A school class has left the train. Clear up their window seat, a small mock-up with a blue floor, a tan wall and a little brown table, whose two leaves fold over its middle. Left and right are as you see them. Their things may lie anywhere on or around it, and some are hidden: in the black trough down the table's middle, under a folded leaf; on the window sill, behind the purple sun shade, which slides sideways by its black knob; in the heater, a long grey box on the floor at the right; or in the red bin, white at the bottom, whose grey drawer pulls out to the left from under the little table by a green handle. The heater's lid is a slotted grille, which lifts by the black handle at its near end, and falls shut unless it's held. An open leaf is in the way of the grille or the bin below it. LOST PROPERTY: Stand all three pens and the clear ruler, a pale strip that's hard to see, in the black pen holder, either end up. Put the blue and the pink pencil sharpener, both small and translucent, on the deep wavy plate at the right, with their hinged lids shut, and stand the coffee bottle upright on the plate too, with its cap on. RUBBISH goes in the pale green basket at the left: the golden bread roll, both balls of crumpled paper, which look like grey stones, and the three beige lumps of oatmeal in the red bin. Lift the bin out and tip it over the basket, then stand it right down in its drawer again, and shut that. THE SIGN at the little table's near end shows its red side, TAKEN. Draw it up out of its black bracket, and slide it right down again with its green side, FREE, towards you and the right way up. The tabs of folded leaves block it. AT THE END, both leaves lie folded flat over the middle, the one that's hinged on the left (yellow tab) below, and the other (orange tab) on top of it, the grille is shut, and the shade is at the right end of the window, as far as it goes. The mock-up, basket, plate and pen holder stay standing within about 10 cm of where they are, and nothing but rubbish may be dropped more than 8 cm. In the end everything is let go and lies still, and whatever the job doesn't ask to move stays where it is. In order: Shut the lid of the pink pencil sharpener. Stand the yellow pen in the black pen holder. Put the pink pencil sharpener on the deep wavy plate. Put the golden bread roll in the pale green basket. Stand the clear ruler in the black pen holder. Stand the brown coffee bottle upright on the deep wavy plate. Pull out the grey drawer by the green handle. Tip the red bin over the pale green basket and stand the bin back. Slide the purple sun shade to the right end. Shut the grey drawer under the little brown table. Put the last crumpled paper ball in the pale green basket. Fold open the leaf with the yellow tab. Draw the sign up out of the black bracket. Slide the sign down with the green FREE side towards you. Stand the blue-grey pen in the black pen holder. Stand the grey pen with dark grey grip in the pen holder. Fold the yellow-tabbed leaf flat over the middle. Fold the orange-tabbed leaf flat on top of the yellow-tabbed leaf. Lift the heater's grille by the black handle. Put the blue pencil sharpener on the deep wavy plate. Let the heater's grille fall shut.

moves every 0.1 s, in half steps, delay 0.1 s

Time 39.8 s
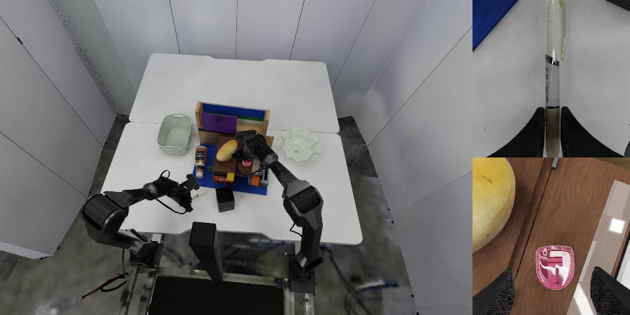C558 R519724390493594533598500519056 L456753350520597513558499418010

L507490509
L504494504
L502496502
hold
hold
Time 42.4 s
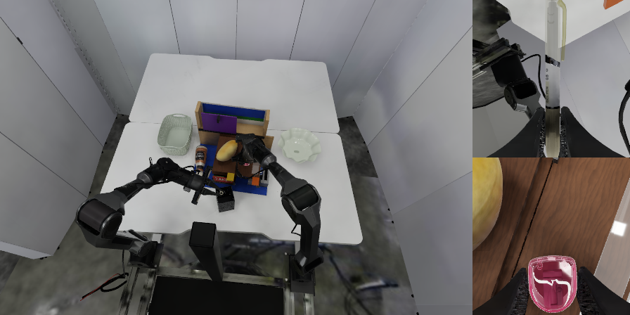C558 R519732391493594533598500520035 L494708341588542480536465586010

R502412496 L508596519474490497491
R499424494 L499608526488494499491
R499444494 L492600525496496500491
R497456494 L492590523
R497462494 L492566517
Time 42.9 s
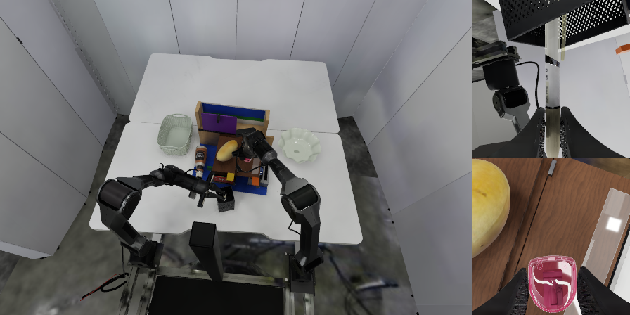C558 R519724392495595532598499520035 L496725344590537479531478592010

R497464494 L493548511
R495466494504500504490 L494528505
R495466494504500504490 L494518501
R496470496 L494514499494498501525
R496480496 L494514499494498501525
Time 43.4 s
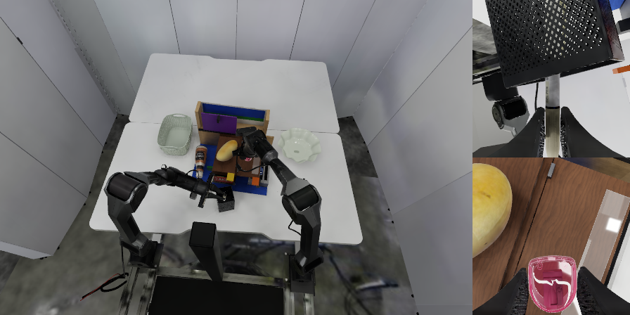C558 R519721392494594533598499520035 L496731346590537479531476592013

R498490498 L494512499494498501518
L496508496
L498504496
hold
hold
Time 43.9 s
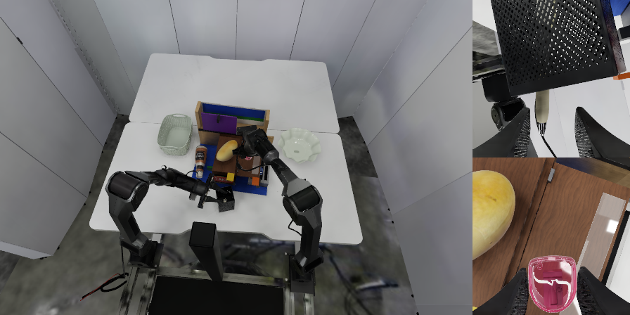C558 R520719392494594534598499520035 L495733346590537480530479593033

hold
hold
L480484504
L461466508
L451458509
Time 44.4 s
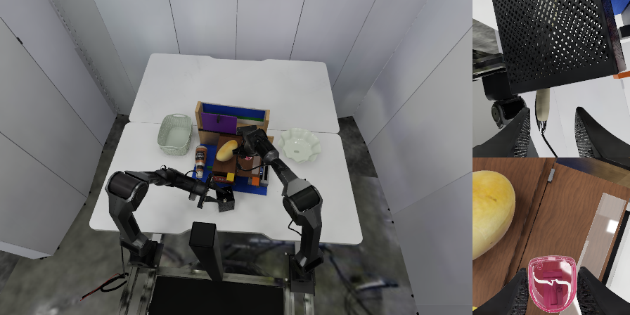C558 R519719392494594534598499520035 L494732347591536479529479593033

L452456505
L470470501
L486482501
L496490502
L498492504
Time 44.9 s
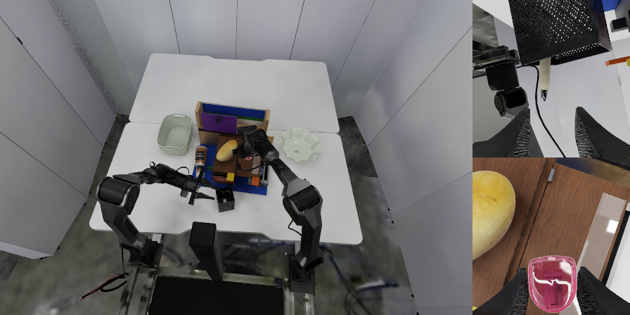C558 R519719392494594534598499520035 L487726347591536479529480594033

L498492504
L500492504
L500492504
L500494502
hold
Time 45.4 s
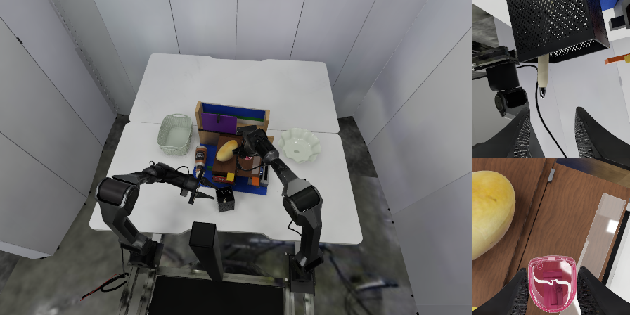C558 R519719392494594534598499520035 L487726348591536479530479593033

hold
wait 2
R531510511498500500490 L495492513518508504500
R561520524496500500490 L488484523535518509500
R608536540494500499490 L484476542558532516506
R640550553492498499490 L483474554570540521506
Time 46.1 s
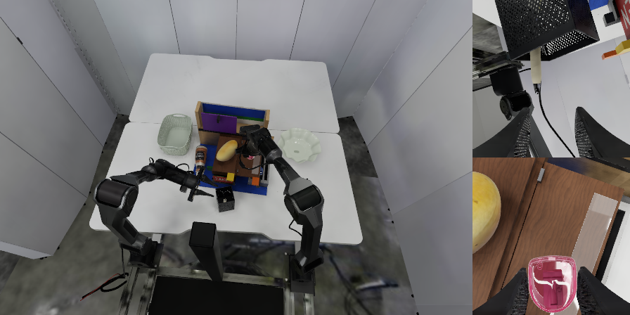C558 R525720393493594532598500519035 L486723350588541478536470588035

R656558557492498499490 L488474563579546524520
R658566557492496499490 L494476567581550526517
R656572553494496499490 L505480568581552528526
R654570553496494498490 L509486569579554530518
R652570554498494500490 L513490573578552535526
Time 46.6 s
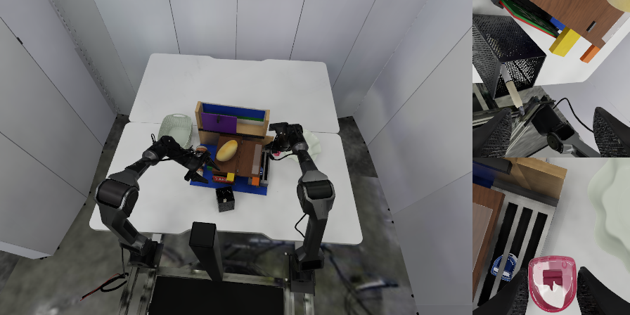C558 R557731404493596526598502519035 L485716364573566481566440545067

R650572554 L517492577578550537518
R633586547494494501490 L522492580578550539518
R615598541492496501490 L524490582576550541510
R575602525488496501490 L527492588577550545505
R543600510484496504490 L531492589575548547500
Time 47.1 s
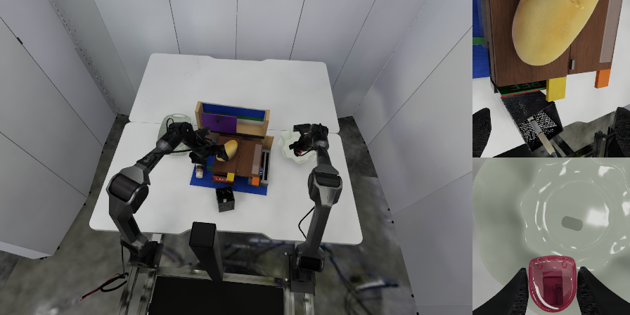C558 R586747414492597524598503520035 L488712379548588499587453486097

R516580502486496503490 L535498589571546545500
R504562500490496503490 L537500587567544544500
R500540498494498501490 L533502569551534533500
R498528498 L529502551536526523500
R498518498 L521502532521516512500
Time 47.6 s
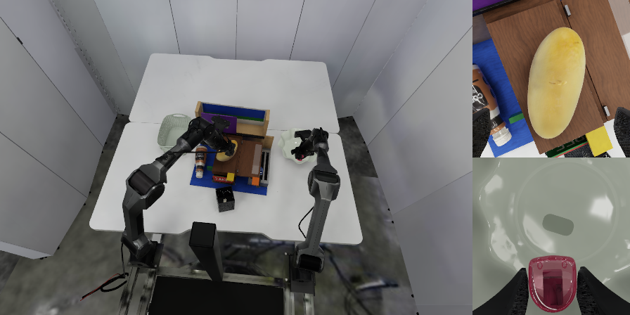C558 R589759415491598517598506521035 L493712394524593527586493449097

R500514498 L518502518513510505500
R500514498 L515502511508506499500
R500514498 L515502507506504497500
R500514498500500500517 L515502507506504497500
R500514498500500500517 L515502505504504498500
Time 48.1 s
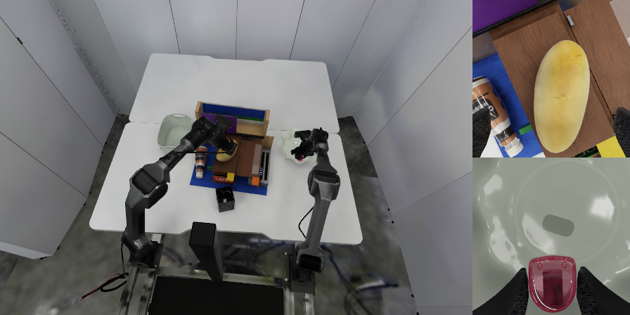C558 R589760415491598517598506521035 L493712396522592531584499445097

R502512498498500500514 L512502503
R500506498 L508504501
R500504498 L504502502
hold
hold
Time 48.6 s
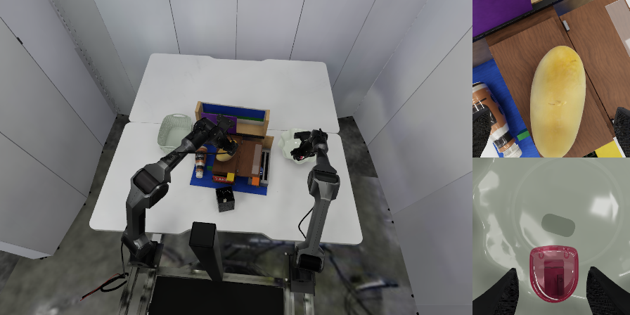C558 R589762414491598517598506521050 L495713397523592532583499444097

hold
hold
R500480498502500500500
R500460496
R491430489510502497500
R482406484516504496500
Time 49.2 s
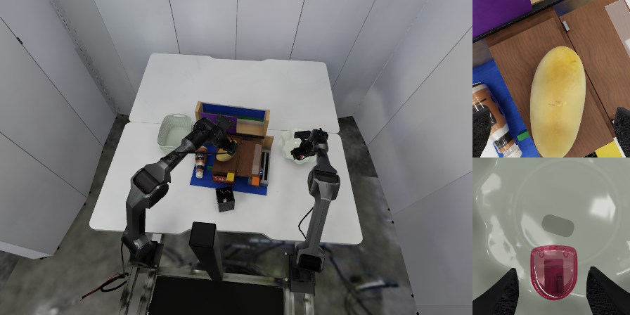C558 R589759414491598517598505521050 L495713397523592532583499444097

R461400474522512494500
R439408472525518492500
R416422460527522491500
R403434453527526489500
R392440444529526491496
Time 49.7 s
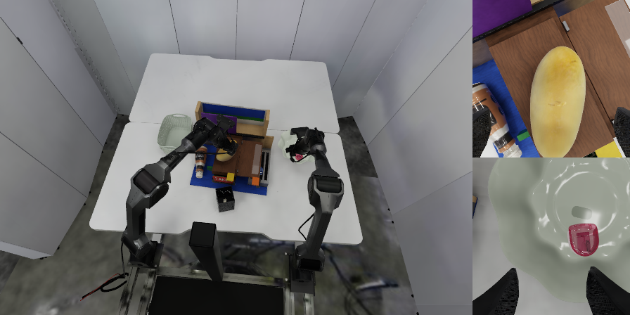C558 R578742407497595530599499513050 L495712397523592532583499444097

R388442439532528495500
R381444431536526499494
R378444427538526500500
R374452424541522504500
R372458420543520506500
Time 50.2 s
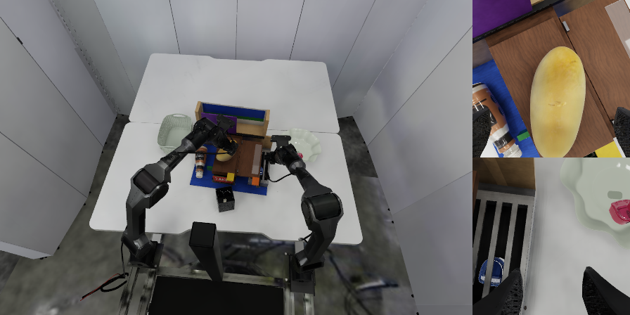C558 R553731392508587548600493495044 L495712397523592532583499444097

R380468425541516508500
R389476430539512508500
R423484449529510507500
R452488462520508504500
R484492481512506501500
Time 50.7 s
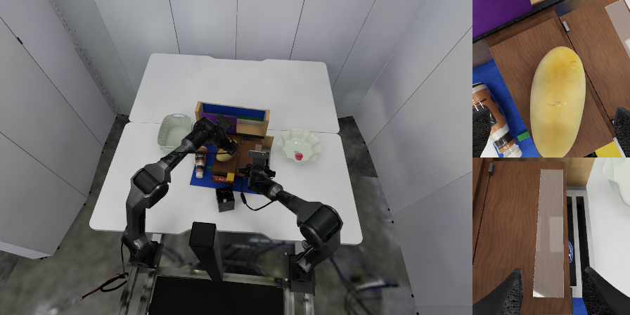C558 R529726378509574567599500487043 L495712397523592532583499444097

R501494492506504499500
R508494495
R508496497
R508496497
R506496497
R506498497
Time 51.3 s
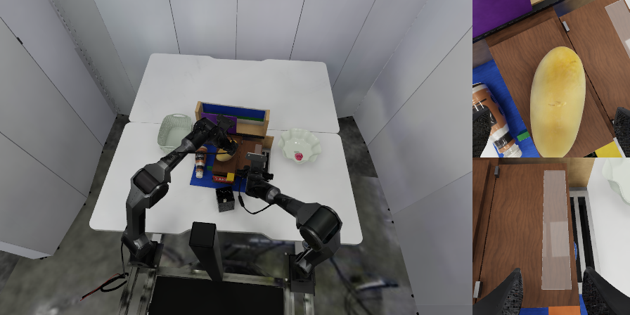C558 R527726377510572569599501485043 L495712397523592532583499444097

R504498498
hold
hold
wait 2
R501512512500500500495 L499506494498508502500
R502524524500502500495 L499512490496514504500
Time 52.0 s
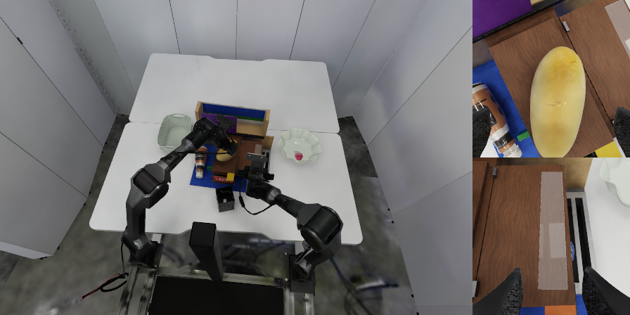C558 R528725377511571569599500485042 L495712397523592532582499443097

R503536536 L499528490495520507500
R504546544 L501546490493522507500
R500542542 L506564495493516507500
R496536539 L513574505494510505500
R495528531 L515570511
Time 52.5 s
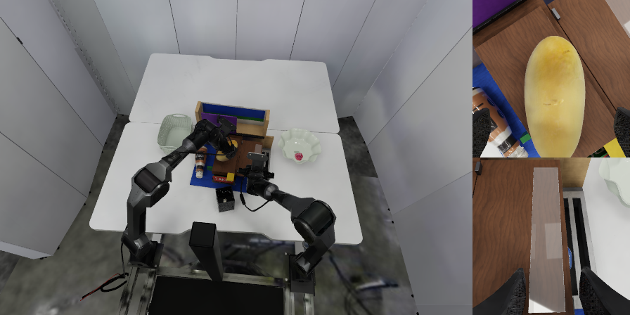C558 R530732382513571569599498483039 L495718396523593527575501434097

R494524525 L515562513
R494516519 L511544509
R493514515 L509532505
R495514511 L504518502
R497514508 L502512498
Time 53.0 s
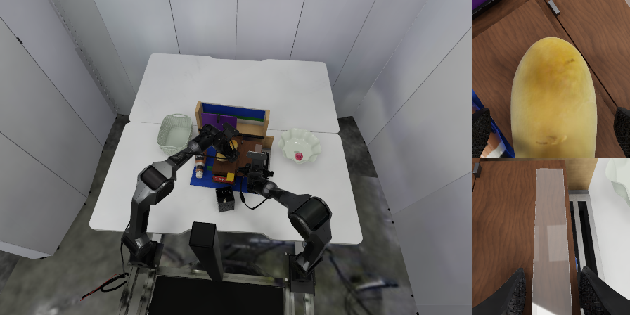C558 R530734385512571570599500484039 L498728398522594527574501433097

R497514506 L500510498498498498495
R497514506 L500508498498498498495
R496512504 L500508496498500498490
R496514504 L500508496498500498490
R496512504 L500506498498500500490
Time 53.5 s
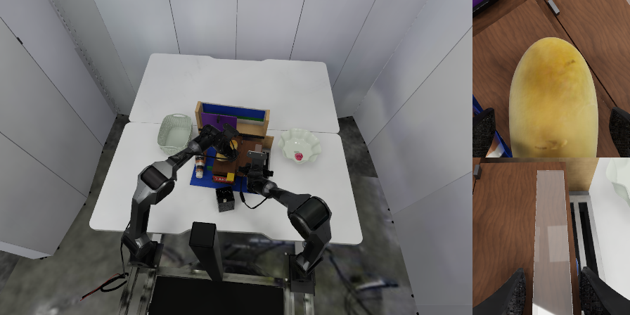C558 R530734386512570570599500484039 L498729398523594526574501433088

R498512502 L500500500500500500490
R500510498 L500500500500500500490
R500510496 L500500500500500500490
R500510496 L500500500500500500490
R500508498 L500500500500500500490
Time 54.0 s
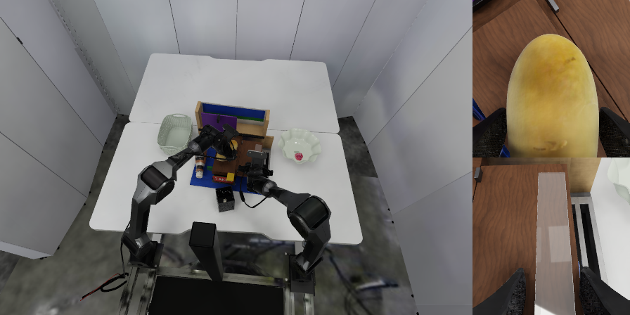C558 R530734386511570570599501484039 L498729398523594526574500433069

R500508498 L500500500500500500490
R500508498 L500498500500500500490
R500508498 L500500500500500500490
R500508498 L500500500500500500490
R500508498 L500500500500500500490
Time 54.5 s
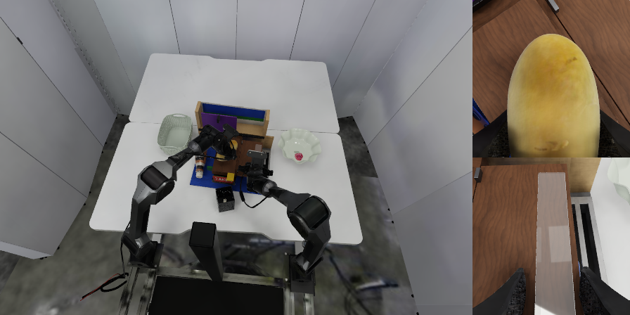C558 R530734386511570570599501484039 L498729398523594526574500433056

R500508498 L500500500500500500490
R500508498 L500500500500500500495
R500508498 L500500500500500500495
R500508498500500498495 L500500500500500500495
R500508498500500498495 L500500500500500500505
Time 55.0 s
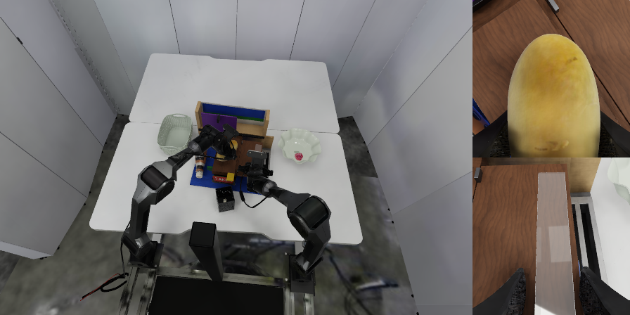C558 R529734386511570570599501484038 L498729398523594526574500433055

R502508496498500498490
R504508496498500498490
R506508495498500496490
R508508495498500496492
R508506495498500496495
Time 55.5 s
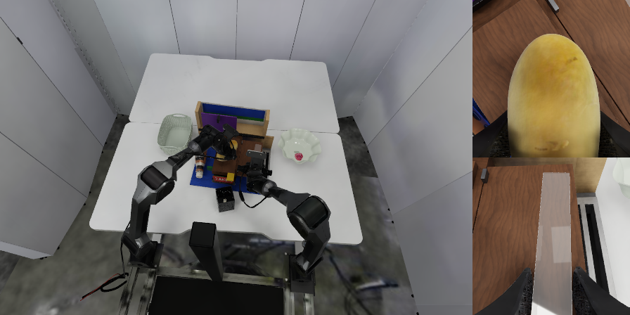C558 R528735387509570571599503485028 L498729398523594526574500433055

R506506495498500496495
R506506495498500496505
R506506495
R506506495
R506506495
R506506495 L500480500
R506506495 L500460498
R506498495 L500432498504500496500
R506492495 L498416498507500493500
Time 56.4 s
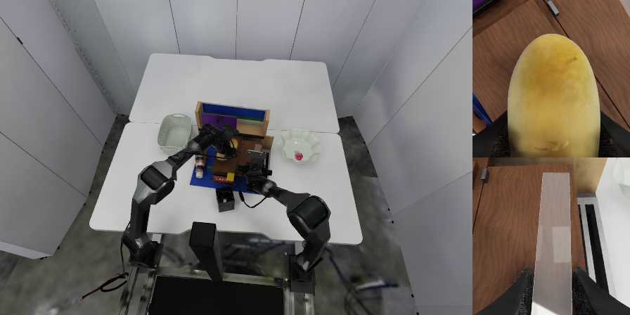C558 R528735387509570571599502485028 L498727398523594526574500433055

R506472495 L498422496507500493500
R506454495 L498434498507500493500
R506430495 L500458496506500495500
R504404498504504504500 L500474496
R502400502507504507500 L500482498
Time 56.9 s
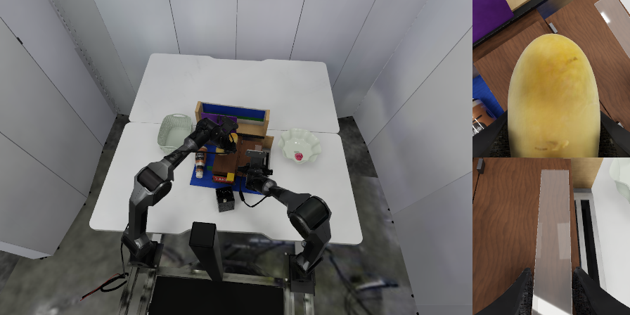C558 R529733385512573567599497486028 L498716398526592529574500433055

R499402508511502507500 L500486498
R497422508511502507500 L500486498
R499436508511502507500 L500486498
R499444508513502509500 L500486498
R497444508513502509500 L500490498
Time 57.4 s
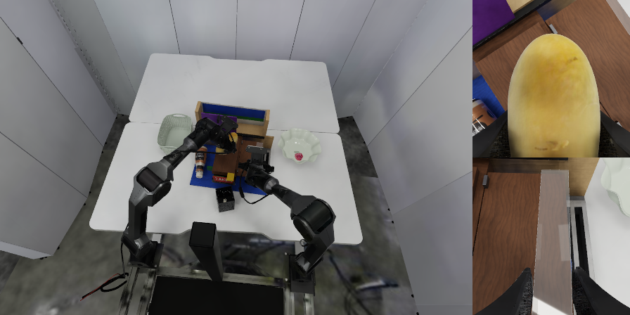C558 R530727385513574566599496485028 L498715398526592530574500433055

R497444508513502509500 L502494498
R497446508513502509500
R497454508511502507500
R499472506507502505500
R500488502
